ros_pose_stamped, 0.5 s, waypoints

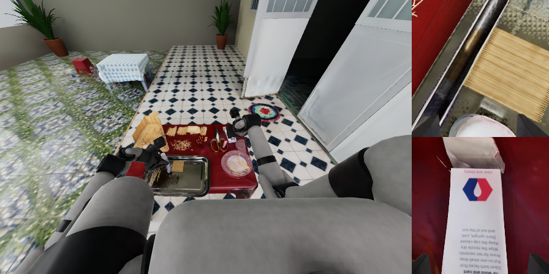R 599 -101 48, 56 12 -82, 20 -98 0, 54. L 418 250 49, 29 -60 -75, -90 -43 0, 44. Base. Camera 65 61 580, 69 -1 -72, -1 -100 0
right_pose: {position: {x: 0.5987, y: -0.1012, z: 0.0484}, orientation: {x: -0.949, y: -0.096, z: -0.299, w: 0.031}}
right_gripper: {position: 0.0544}
left_pose: {position: {x: 0.4184, y: 0.2504, z: 0.0493}, orientation: {x: 0.790, y: -0.499, z: 0.303, w: 0.189}}
left_gripper: {position: 0.0440}
base: {forward: 0.0000, left: 0.0000, turn_left: 0.000}

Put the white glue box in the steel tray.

right_pose: {position: {x: 0.6136, y: -0.0942, z: 0.0238}, orientation: {x: -0.949, y: -0.097, z: -0.299, w: 0.033}}
right_gripper: {position: 0.0558}
left_pose: {position: {x: 0.4101, y: 0.2772, z: 0.1015}, orientation: {x: 0.789, y: -0.498, z: 0.300, w: 0.200}}
left_gripper: {position: 0.0446}
